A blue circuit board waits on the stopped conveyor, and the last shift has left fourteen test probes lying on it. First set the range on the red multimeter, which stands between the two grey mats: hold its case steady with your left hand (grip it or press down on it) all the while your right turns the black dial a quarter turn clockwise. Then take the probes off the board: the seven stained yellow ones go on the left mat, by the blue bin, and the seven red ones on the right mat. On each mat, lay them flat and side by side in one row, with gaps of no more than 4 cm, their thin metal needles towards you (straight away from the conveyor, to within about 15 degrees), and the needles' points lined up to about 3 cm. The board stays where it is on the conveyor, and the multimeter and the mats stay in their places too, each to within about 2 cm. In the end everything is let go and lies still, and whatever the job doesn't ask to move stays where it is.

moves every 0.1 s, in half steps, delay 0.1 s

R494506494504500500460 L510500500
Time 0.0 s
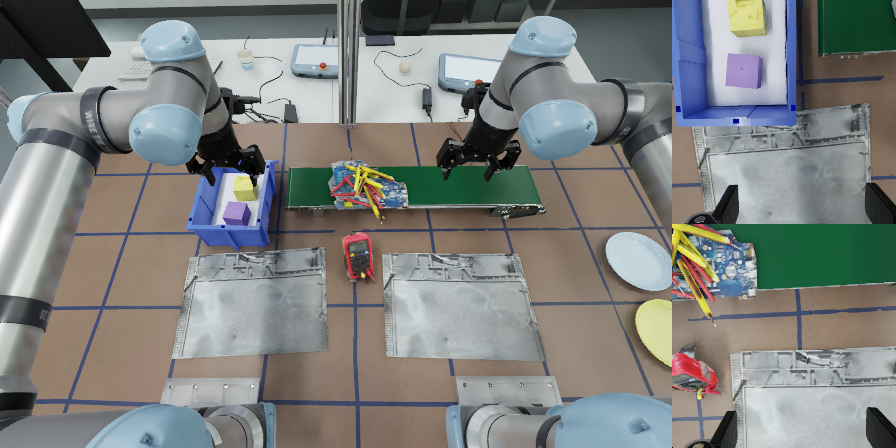C561 R571652359497600499600503496087 L446649356500600499600500497087

R490514490506498500460 L518500500498498500500
R464542466522494502460 L562512500492494500500
R442566444536492504490 L600522500486492498500
R416596420550488504460 L644554497480488498500
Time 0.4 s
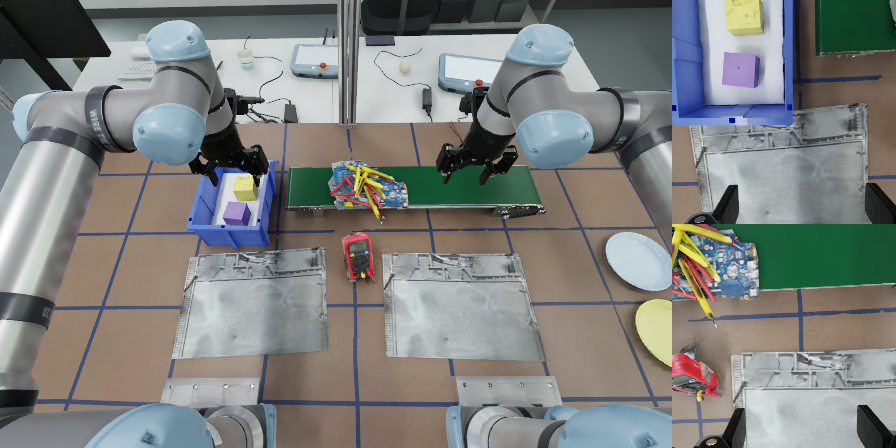C561 R569654358497600503600503497071 L448650356500600497600500498087

R398618402562486506460 L676582497476486498500
R387632391568484506475 L696608497474484498500
R381638383572484506476 L706624495472482498500
R379642381574482506482 L712634495472482498500
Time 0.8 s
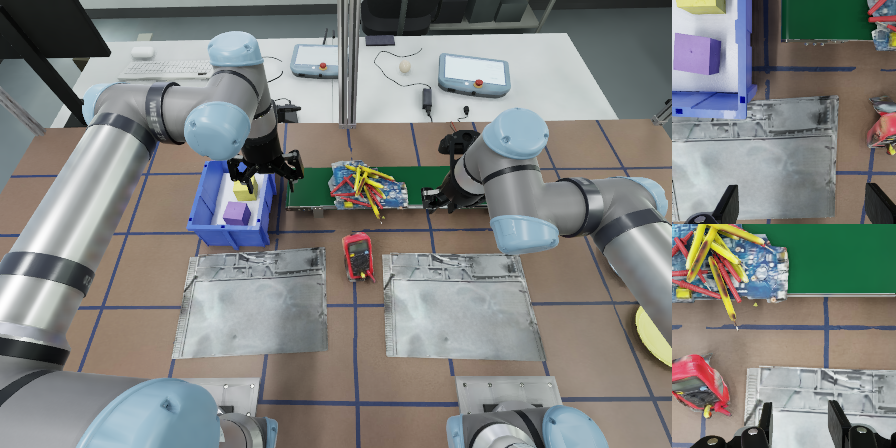C561 R556670346494595529600505505030 L471661356501599486600499504087

R377642379576482508494 L714640495472482498500
R377640391576482508500 L708642495472482498500
R380636405574482508500 L702644495472482498500
R408604428558486506500 L652610495478486498500
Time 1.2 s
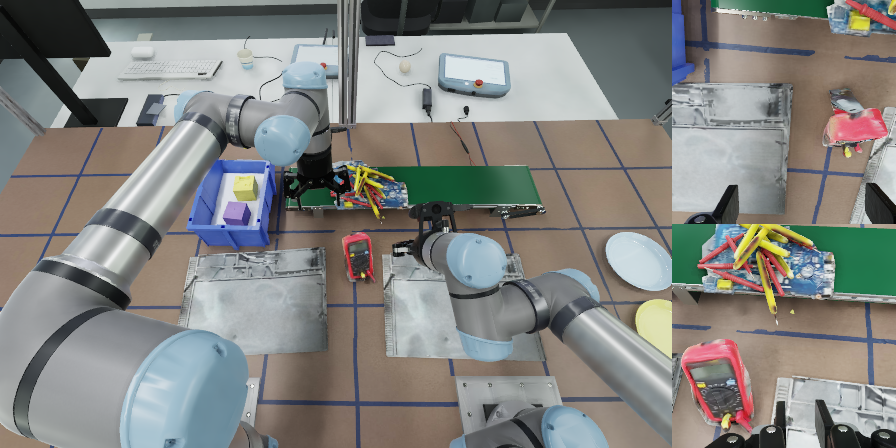C561 R543685335489584553599504513024 L493675355503597476599499511087

R410604448558486506500 L618608495482488498500
R432578462544490506500 L574576498488492500500
R426586476548490506500 L562584498490492500500
R442566482536492504500 L542562500492496500500
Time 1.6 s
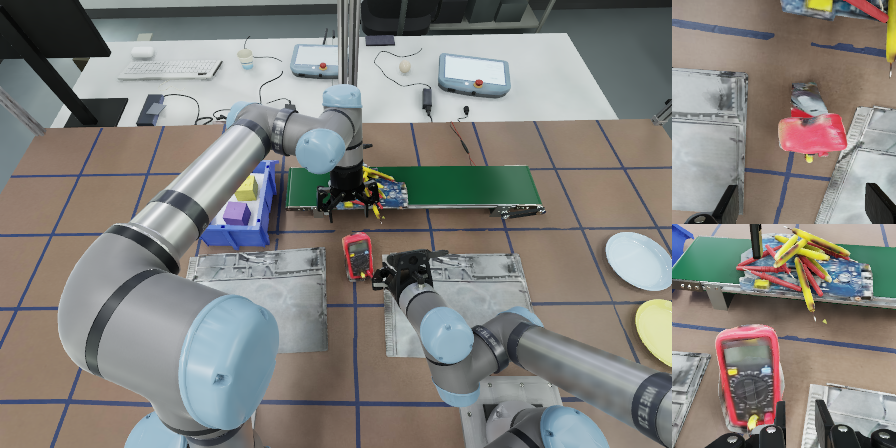C561 R532697329484569570598503519024 L509688355505595469599500516087

R438572488536492504500 L530560500496496500500
R436576490534492504500 L518560500
R446564494526494504500 L510546500
R456550496520496502500 L504536498
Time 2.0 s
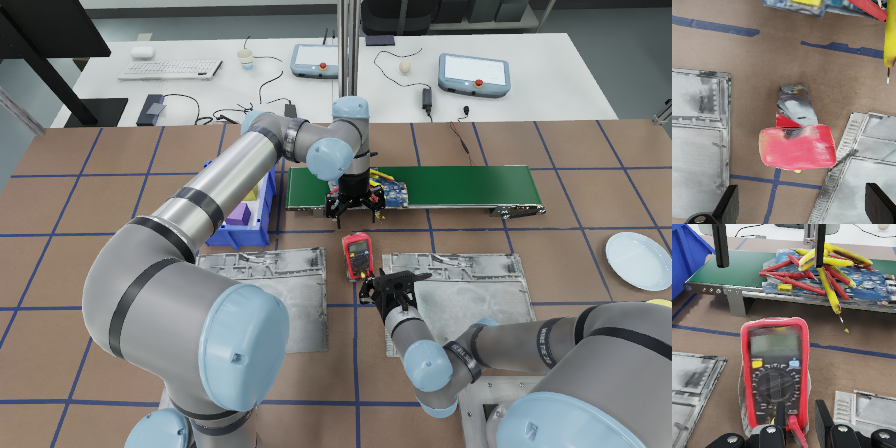C561 R524706328481557580597501523024 L513696355506594467598500518087

R472534496512498502500 L502522498
R484520498506498500500 L502512500
R492510500 L502506500
R496504500 L502504500
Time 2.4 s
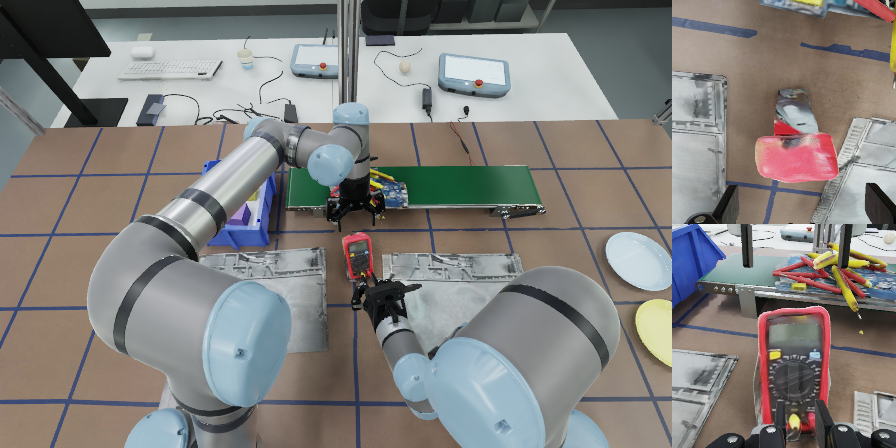C561 R520711327479552583597500524024 L513699355506594467598500518087

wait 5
L500502498
L500506496
L500524490498502500500
L502540484
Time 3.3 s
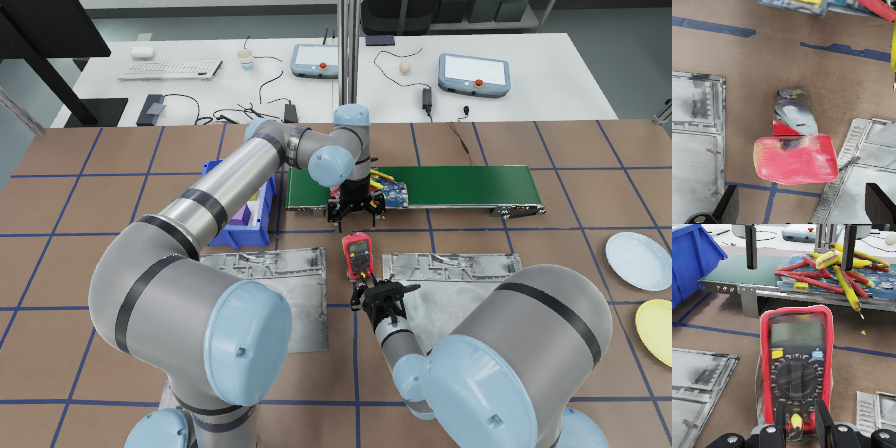C561 R520711327479552583597500525024 L513700355506594467598500518087

R498504508 L502558478
R498508514 L504574474
R494514524 L504574474
R492520534 L504570474
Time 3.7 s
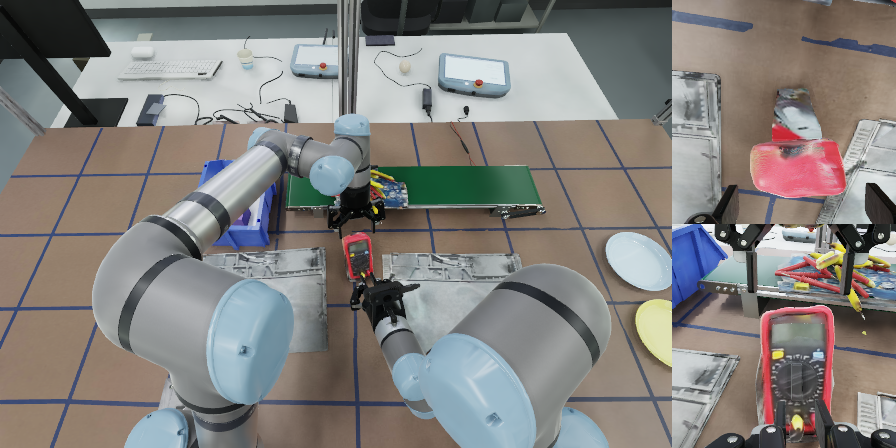C561 R519712328479552583597500525024 L514707352506594466598500518087

R492524540 L504554480
R490526544 L502538486
R492522538 L502524492
R494520532 L500514496
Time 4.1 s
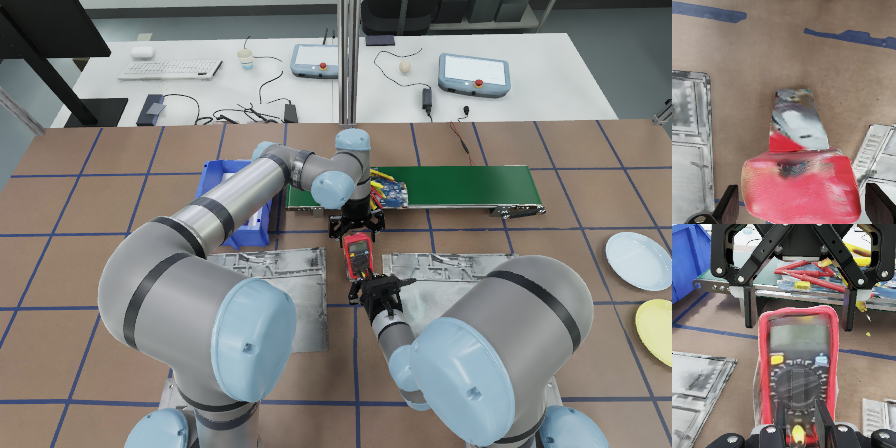C561 R518714332479552583597500525024 L514713350506594466598500518087

R496514522 L500508498500500500460
R498508514 L500504498500500500460
R500504508 L500502498500500500460
R500502504
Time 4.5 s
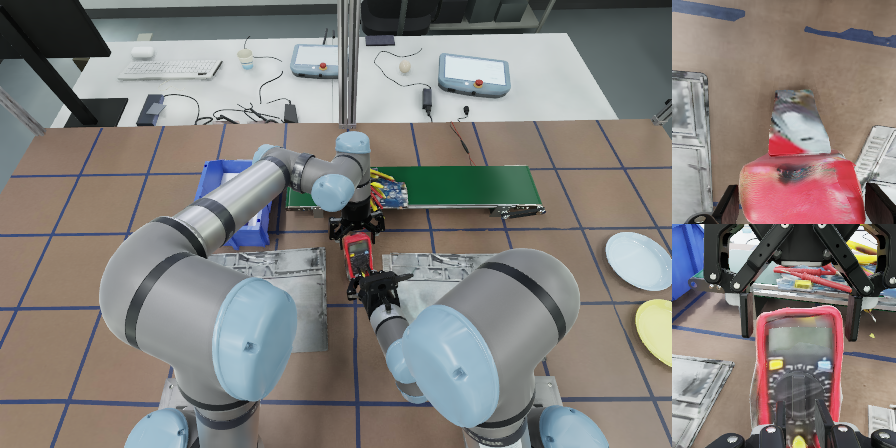C561 R518716335479552583597500525024 L514714349506594466598500518082

L500500500500500500460
L500500500500500500460
L500500500500500500460
hold
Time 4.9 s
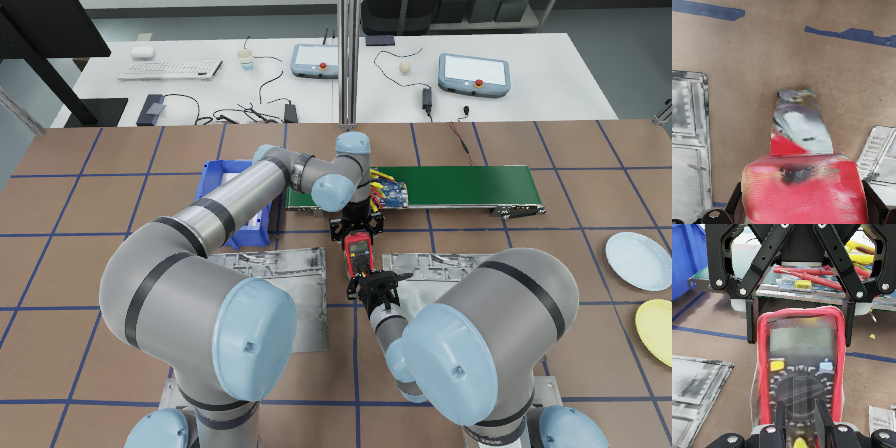C561 R518716336479552583597500525024 L514714349506594466598500518077

R500502504502502500500
R500504506
R498510516
R496516524500504500500
R494518530
R494520532
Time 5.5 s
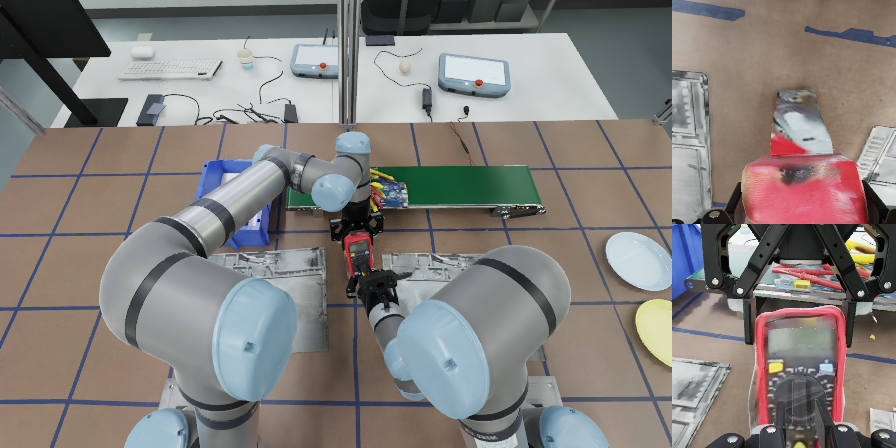C561 R517717338480551583597500524024 L514714349506594466598500518077

R496516524
R496512518
R498508510
R498504506
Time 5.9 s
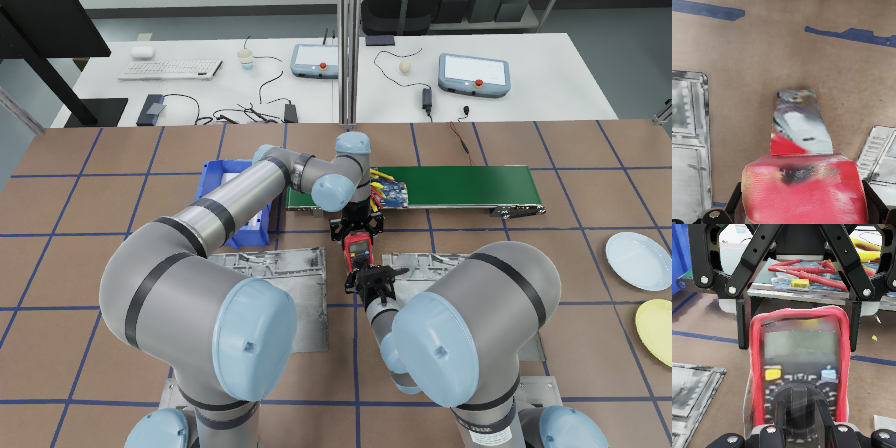C561 R517719340481552583597500523024 L514714349506594466598500518077

R498504504500500500476
R498502502500500500476
R500502502500498500476
hold
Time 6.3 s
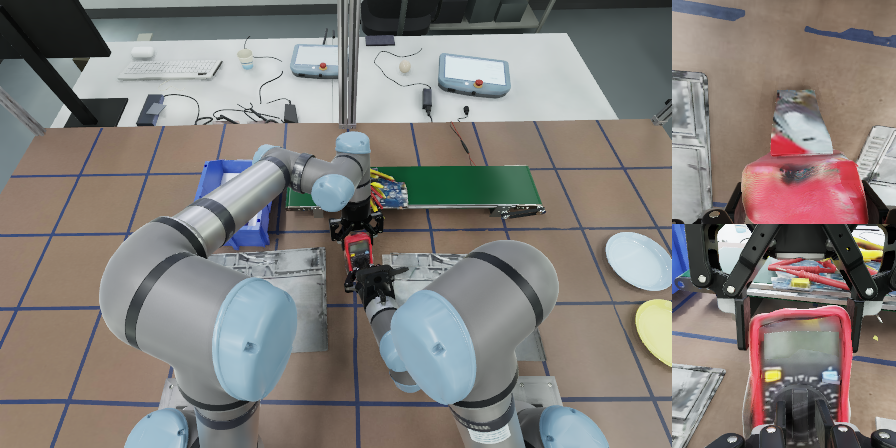C561 R517720341481552583597500523019 L514714349506594466598500518077

R500500500500502504485
R498500498498504508490
R498500498494514526490
R498500498490524542490
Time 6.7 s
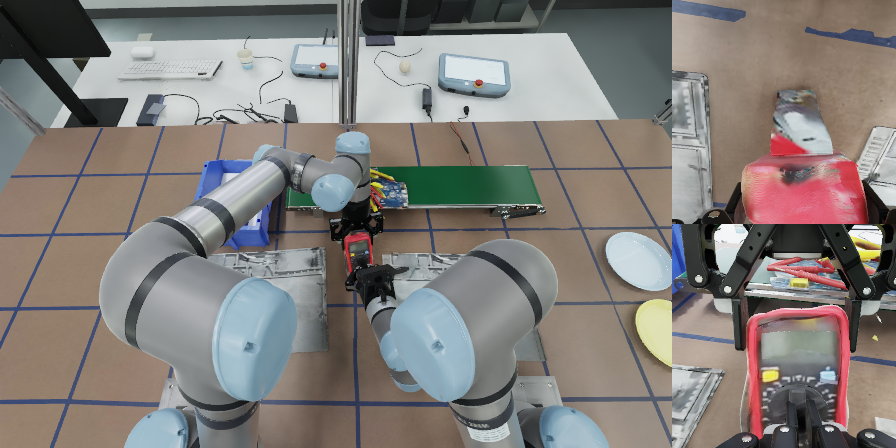C561 R517720341480551583598501522010 L514714349506594466598501518077

R498500498484540566490
R498500498480550584490
R498500498476560598490
R498500498475564606490
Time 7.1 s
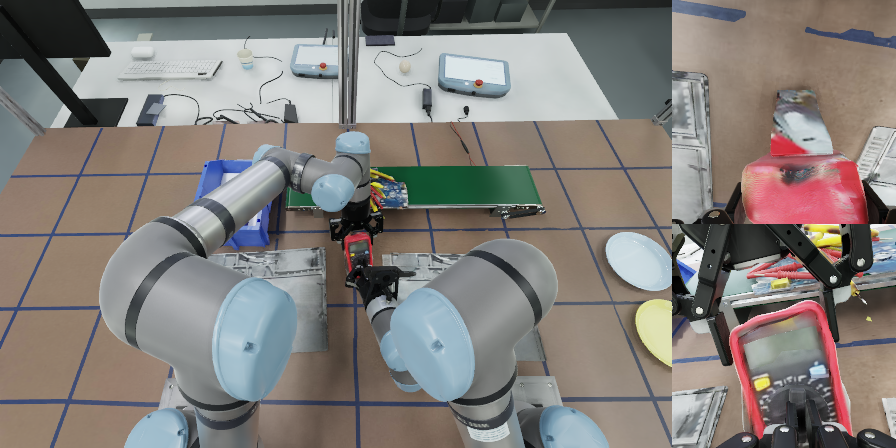C561 R517720341480551584596525507010 L514714349506594466598501518077

R498500498473568610490
R496500498473568612490
R496500498473568614490
R496500498473568614490
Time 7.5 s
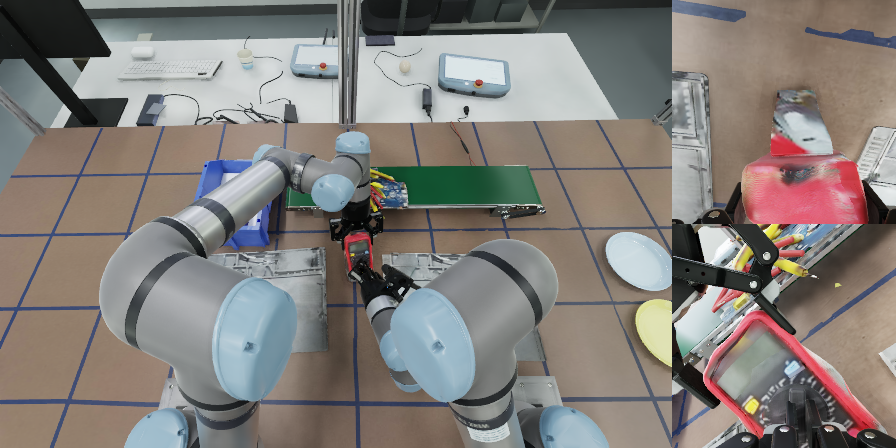C561 R517720341480551583569568474010 L514714349506594466598501518077

R496500498475564604490
R496500498478558594490
R496500498482542572490
R496498498488530550490
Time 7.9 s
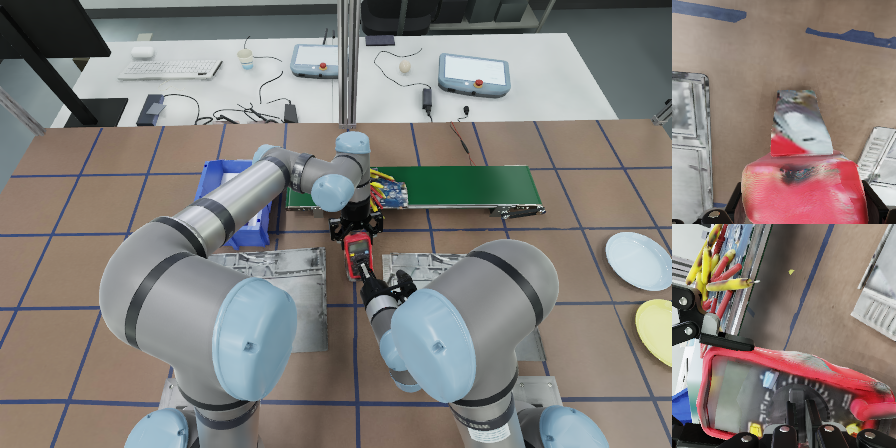C561 R517720341481551584526585454010 L514714350506594466598501518077

R496498498492518532490
R496498498496510518490
R496498498498504510490
R496498498
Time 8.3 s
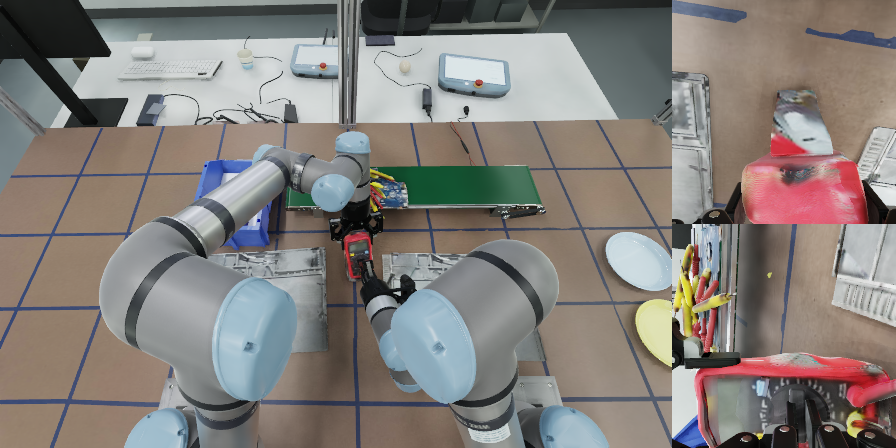C561 R517720341481551584511586450010 L514714350506594466598501518077

R496498498
R496498498
R496498498
R496498498
R496498498
R496498498
R496498498
R496498498
R496498498
R496498498
R496498498
R496498496500500500514
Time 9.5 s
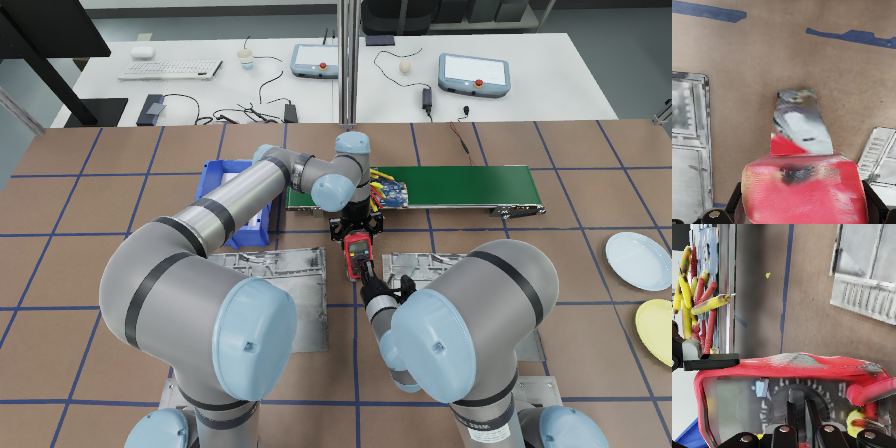C561 R517720341480551583510586450010 L514714350506594466598501518077

R496498496500500500509
R496496496500500500509 L502500498500500498514
R498496494500500500509 L502498498500500498511
R502484478500500500506 L502498500500500498511
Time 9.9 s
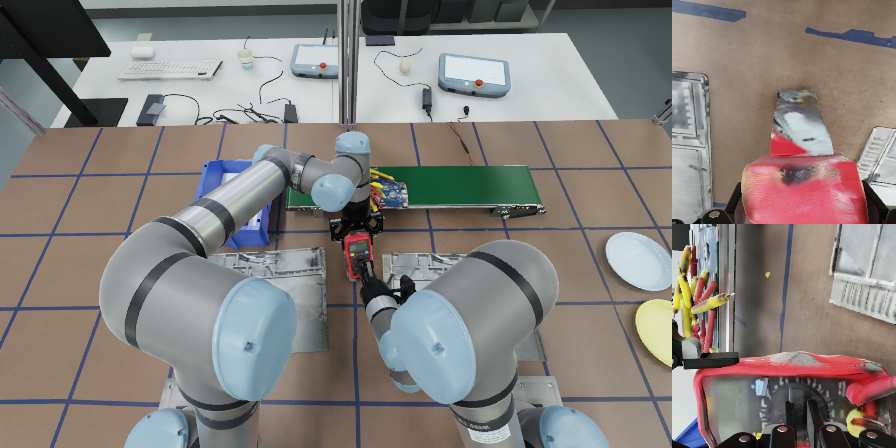C561 R517720341480552583510586450017 L514715349506594466598500518077

R508472464 L500496500500500500511
R514448446 L498472508500500500510
R520424434498500502500 L496448518
R544396452486508510500 L494422530
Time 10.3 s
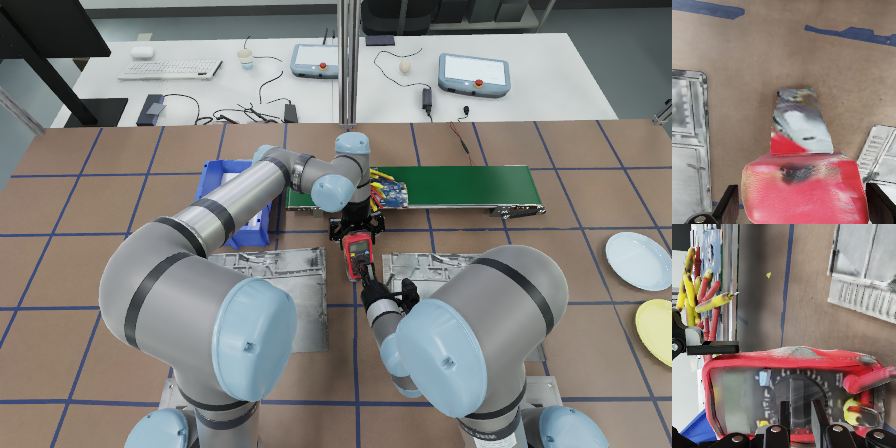C561 R518716337480552583511586449019 L514714349506594465598500518087

R566376474472516520500 L494402538
R602374506452532530507 L504406560506484506500
R598400516454532530507 L504428550506484506500
R622408531440542534507 L514440566510470512500
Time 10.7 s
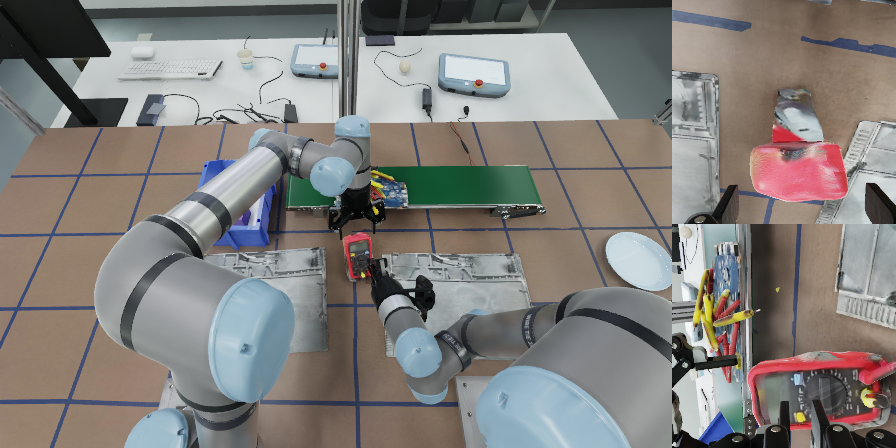C561 R524704335482559579502580441019 L514704354506594466598501519087

R602432524450534530507 L512462552508474510500
R628442537438548534500 L530472592514450518460
R652450549426562536500 L547476630520428524460
R670464557416578536500 L565476672526406528460
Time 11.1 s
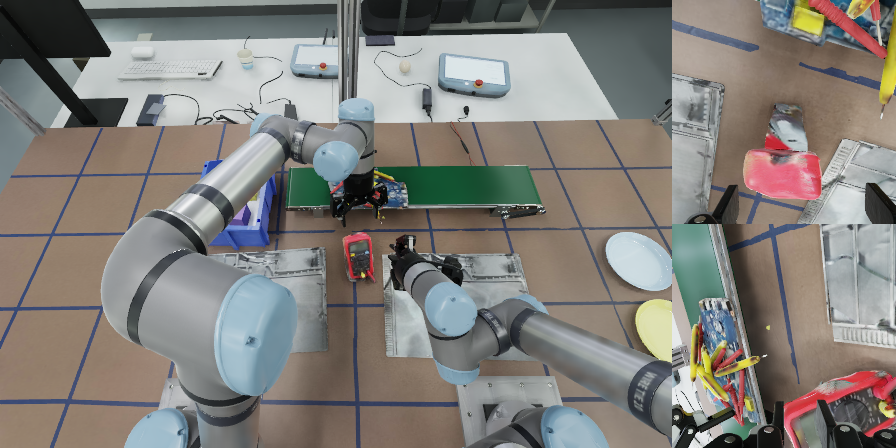C561 R538695339485574566481563425026 L516699362505595471594505533087

R682474561408590534500 L577476702530390530490
R658482549406602528500 L583476716534380526460
R630488537406608520500 L585476722536376524460
R588490520414604510500 L577480698532390518473
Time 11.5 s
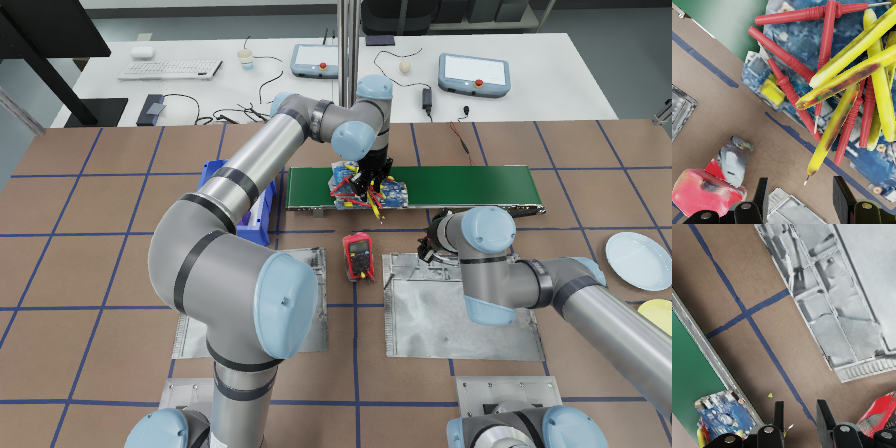C561 R560692348493594534442524422026 L526696388503599486566509575047

R554494508420596502500 L569482674528406512475
R530494500440572498500 L551488626520434506482
R514496498458552496500 L534492586514458504495
R508496498476530496500 L520496550508478502500
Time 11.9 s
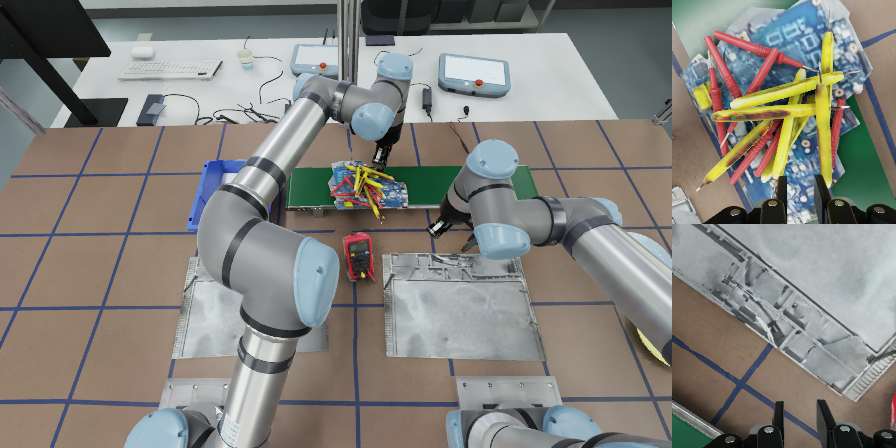C561 R567692349498600505416502445026 L534694407501600498535502594022

R504498498488516498500 L510498528504488502500
R500498498494508498500 L504498514
L500498508
L500498504
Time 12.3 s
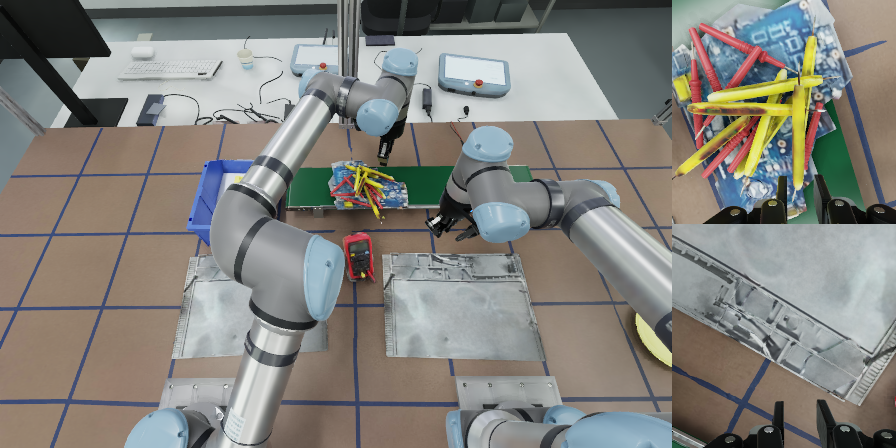C561 R567692349499600500413500451026 L535694410500600500530500595022

hold
hold
hold
hold
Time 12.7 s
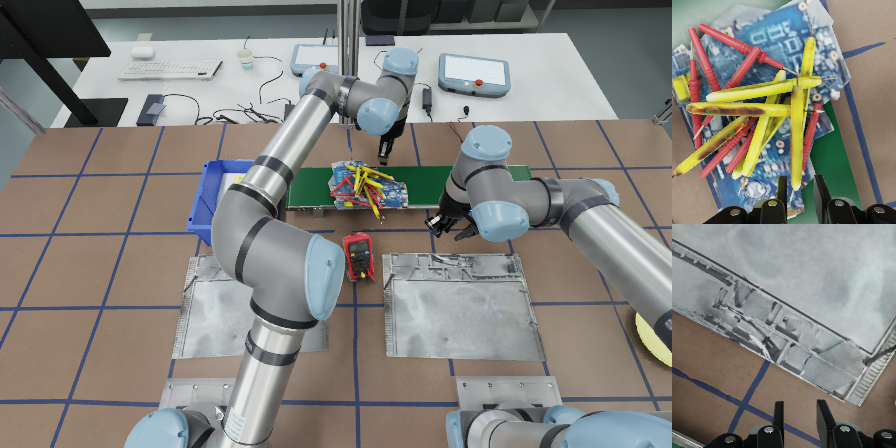C561 R567691349500600500413500452026 L535694411500600500530500596022

hold
L496508500
L490518502
L480540506500502500500
L470560508
L472570508
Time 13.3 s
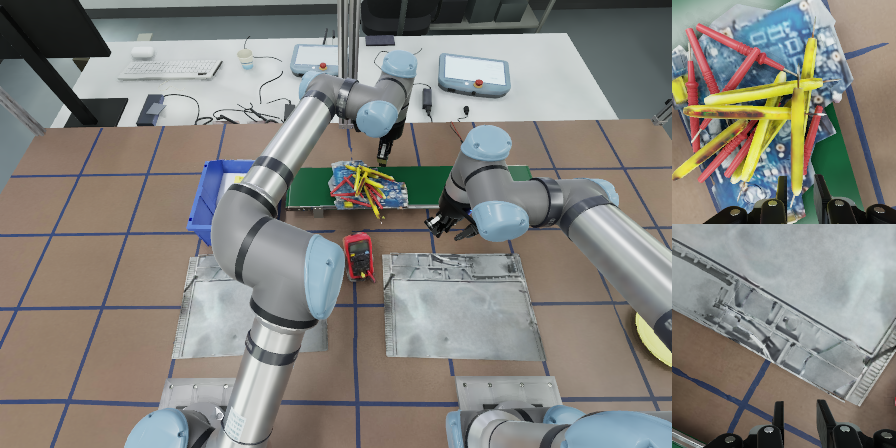C561 R567691349500600500413500451026 L534697411500600499530501596022

L478578506
L486574504
L490568502
L494550502
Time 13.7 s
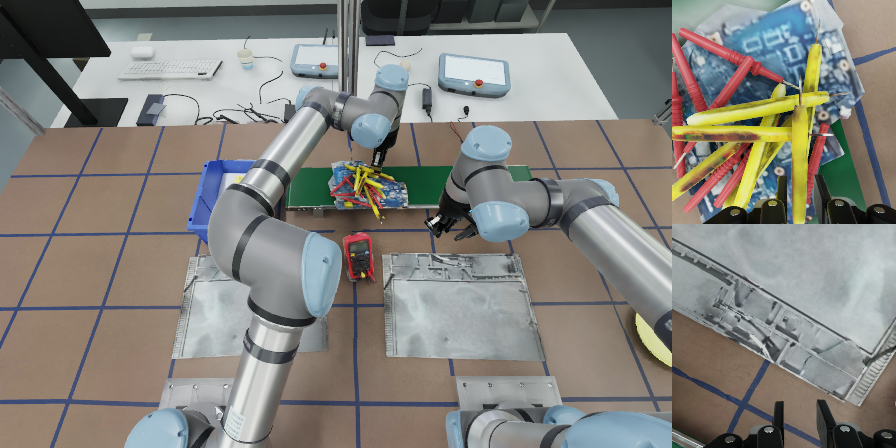C561 R567691349500600500413500451026 L531706412500600500530500595022

L496538502
L498526500
L498514500
L498508500
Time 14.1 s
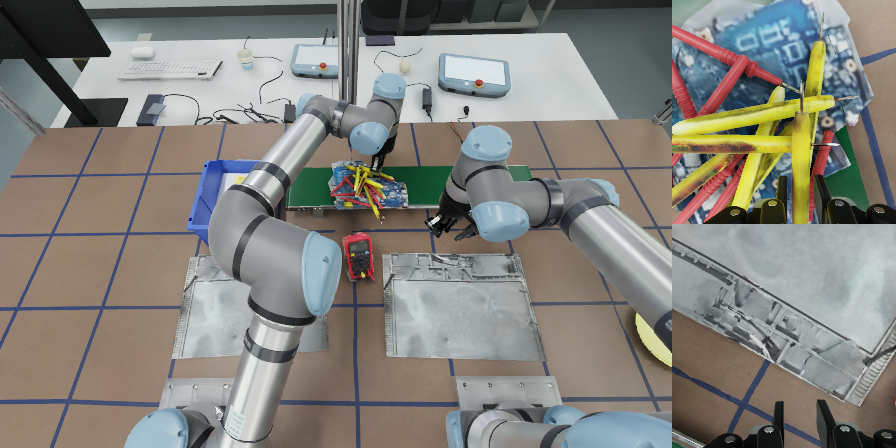C561 R567691349500600500413500451026 L531710412500600500530500595022

L498506500
L498504500500502500478
L498504500500502500478
L498502500500502500478
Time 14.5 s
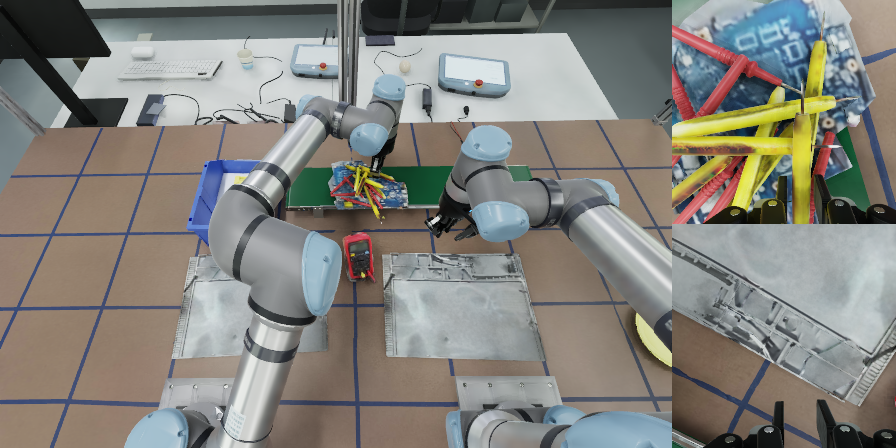C561 R567691349500600500413500451026 L531711412500600500530500595022

hold
L500476500500500498488
L500454500500500498491
L498422496500498498491
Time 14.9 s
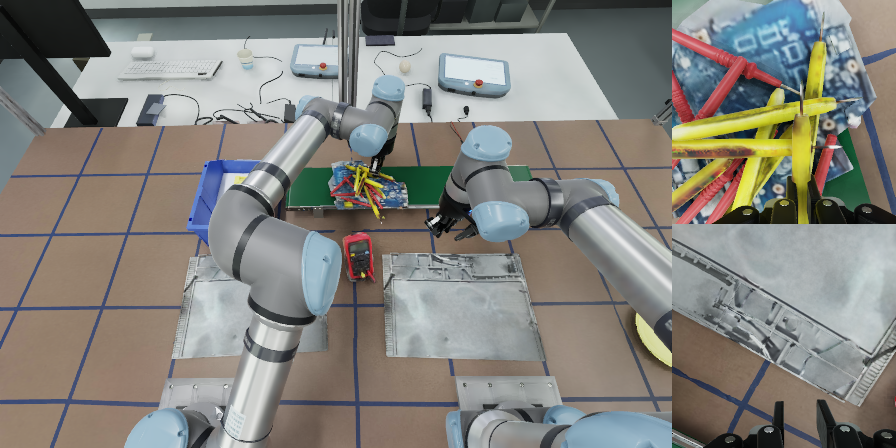C561 R567691349500600500413500451026 L531711412500600500531501595010

L498392494502498500491
L480392466502480500491
L462400436504464500491
L433426390508434498491
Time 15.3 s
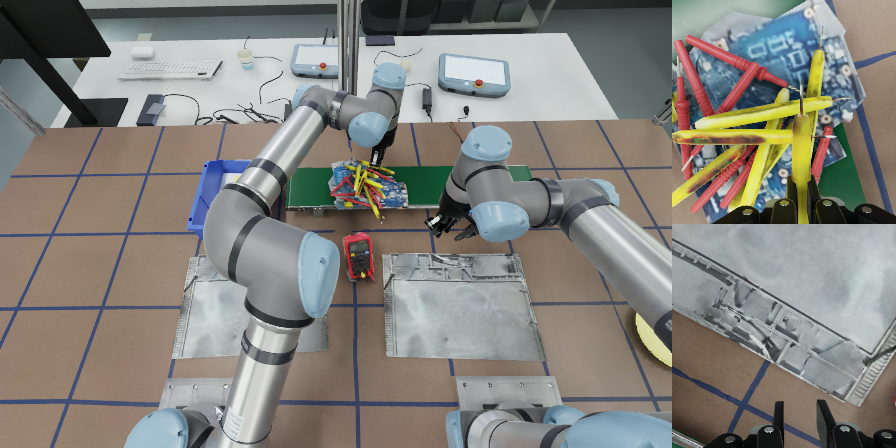C561 R567691349500600500413500451026 L530702410500600500529500596010

L409450352510408498491
L393470323512388496490
L381482305514374494490
L375490295514368492491
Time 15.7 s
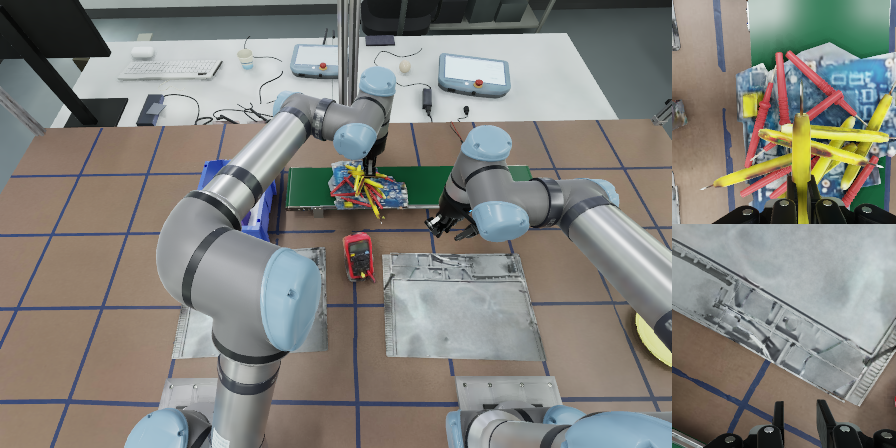C561 R567691349500600500413500451026 L520695395500600503495497600010

L371494289514364490491
L371496287514362488491
L371498287516362486491
L371500287516362484491
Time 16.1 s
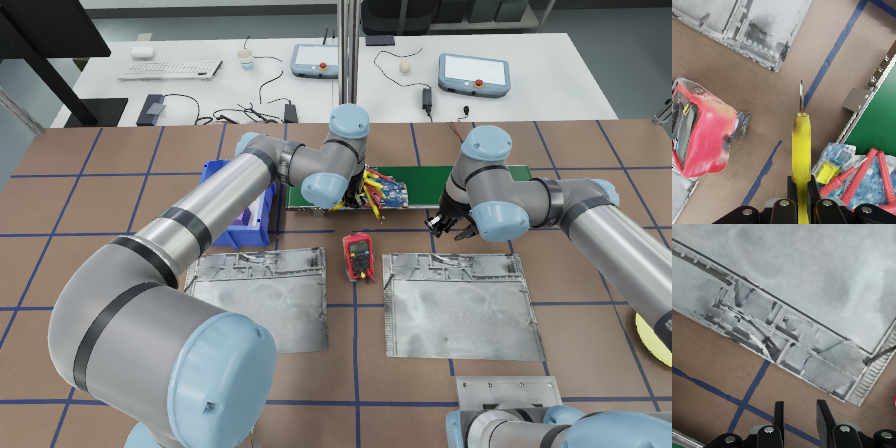C561 R567691349500600500413500451026 L505694370500600509443493582010

L371502289516362482491
L377532299514370480491
L383560309514376480491
L405606344510402482491
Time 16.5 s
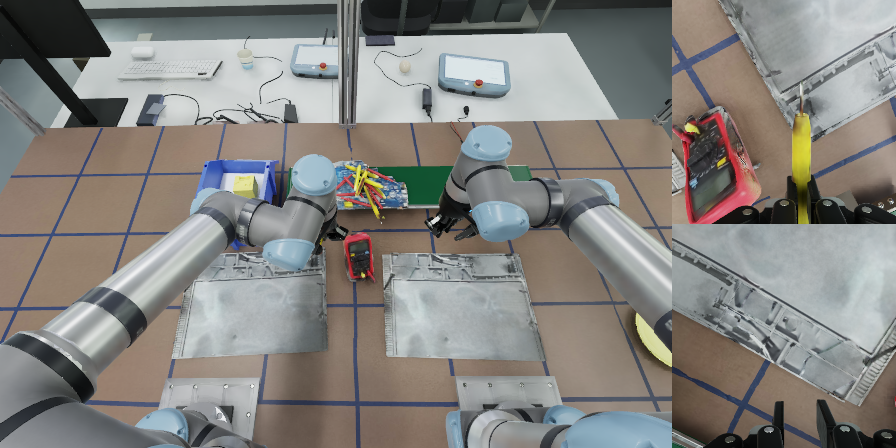C561 R567691349500600500413500451026 L489695345500599515407494537010

L425644376508428486490
L452650418506454492491
L472642448504474494491
L486606472502486498491
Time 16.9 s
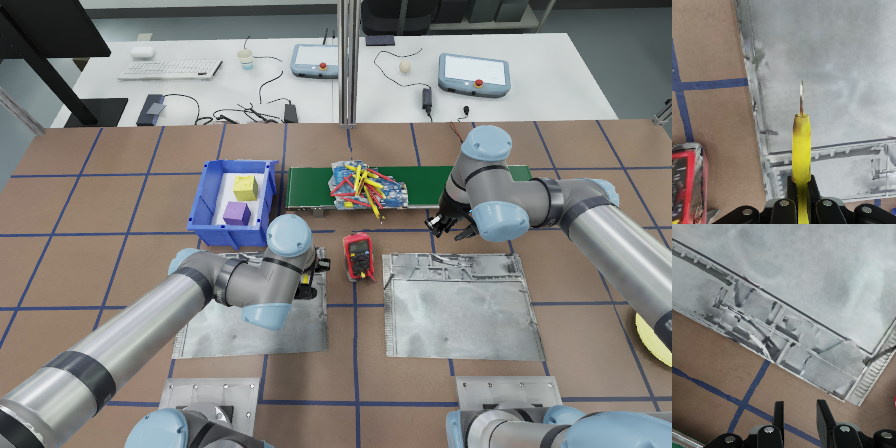C561 R567691349500600500413500451026 L480710329500598519400499504010

L492572486500494498490
L496540494
L498520498
L500510498
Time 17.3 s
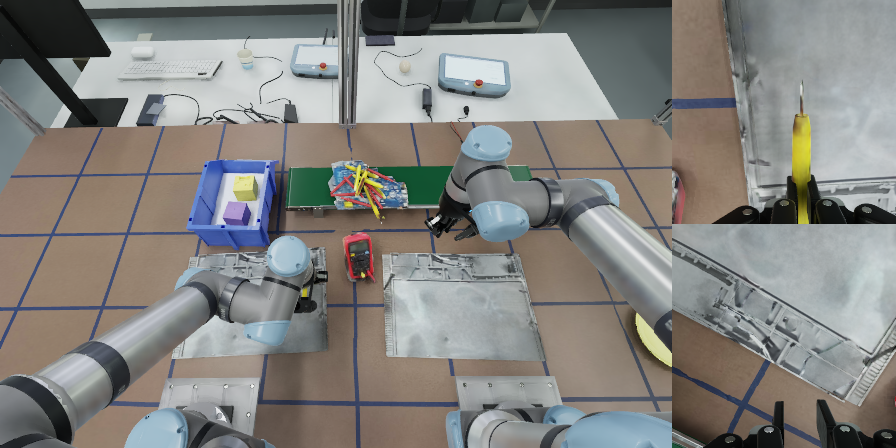C561 R567691349500600500413500451026 L478721326500598519400500500010

hold
hold
hold
hold
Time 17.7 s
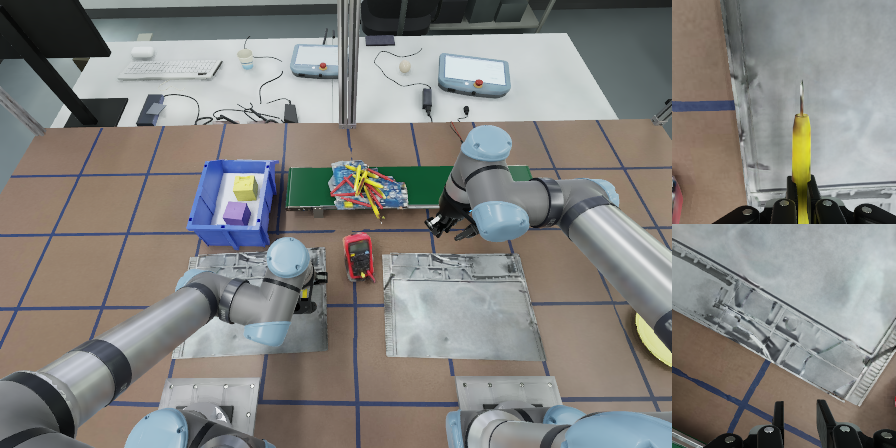C561 R567691349500600500413500451026 L478721326500598519400500500010

hold
L500512500
L500528500
L502550500
L502570500
L500564498
L500554498
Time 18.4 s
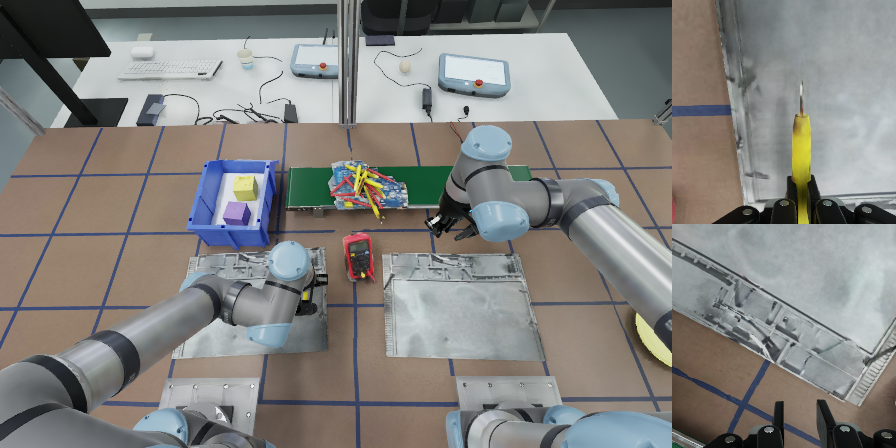C561 R567691349500600500413500451026 L478726326500598519400501500010

L500536498
L500520498
L500510500
L500506500
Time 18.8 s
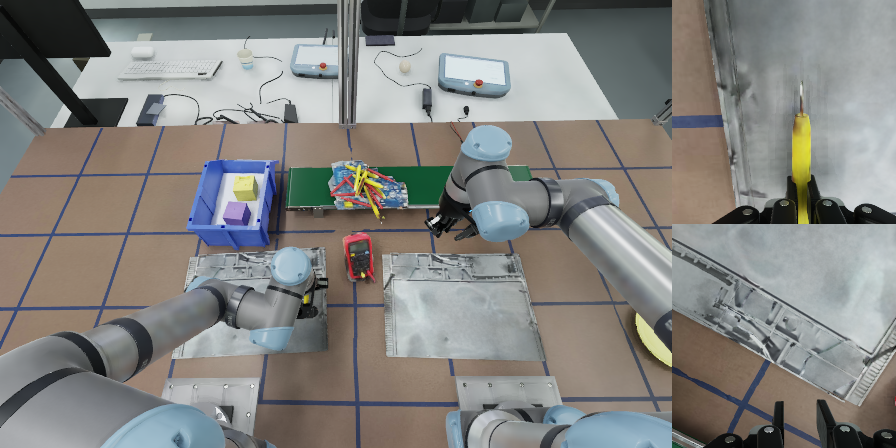C561 R567691349500600500413500451026 L478731326500598519400501500010

L500504500500500502514
L500504500500500502513
L500500500500500502513
L500496500500500500513
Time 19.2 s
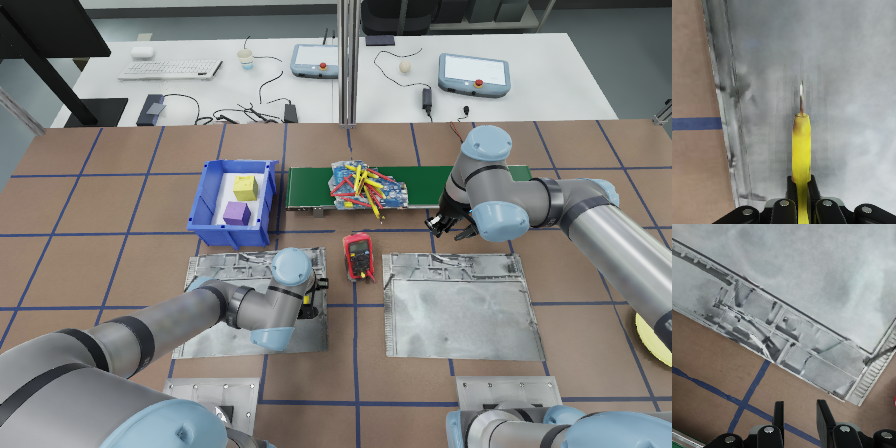C561 R567691349500600500413500451026 L478732326500598519400500500014

L500460502496500500508
L500424500492500500500
L504368514478500500500
L508322526466502500500
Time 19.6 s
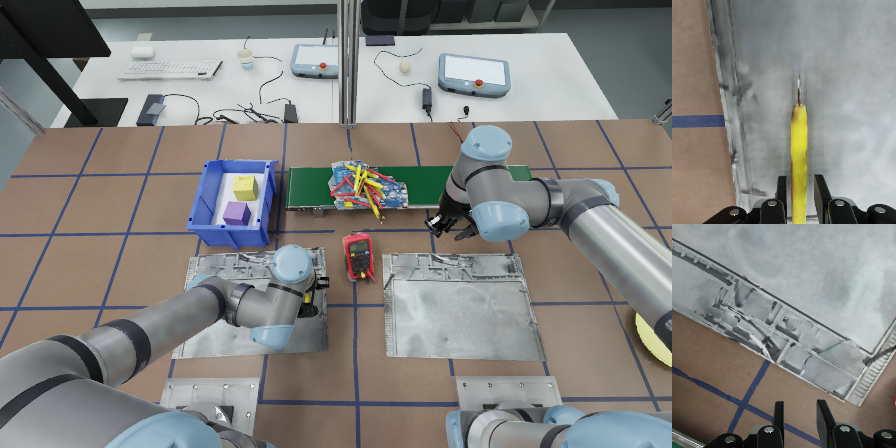C561 R567691349500600500413500451026 L478729326500598517400500500023

L530304570466508500500
L549296606468514500500
L575328648478520500500
L593362678488526500500
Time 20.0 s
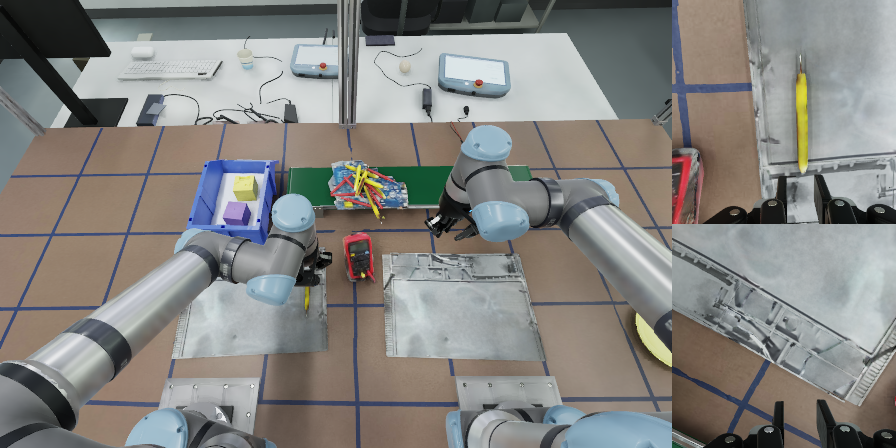C561 R567691349500600500413500451026 L481708334500600504400500502022

L607408695494528500500
L615444705498530500500
L619470711498532500500
L621486713498532500500
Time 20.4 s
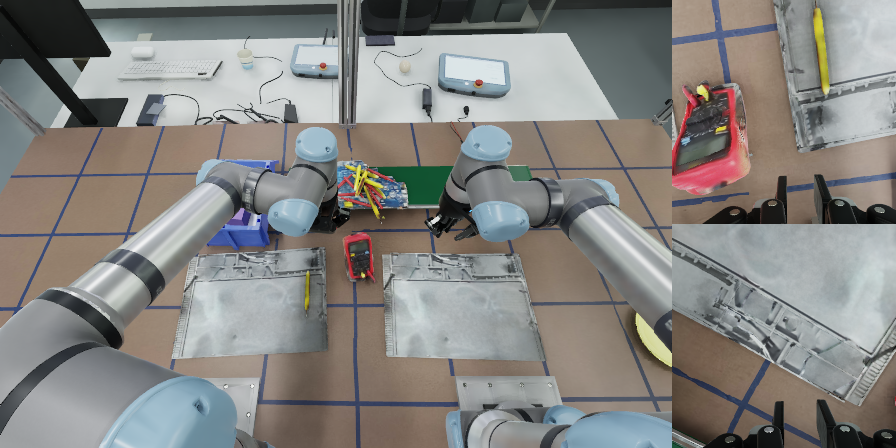C561 R567691349500600500413500451026 L493694356500600500401500513022

L621494711500532500500
L621498709500532500500
L609500687500528500500
L597500668500524500500
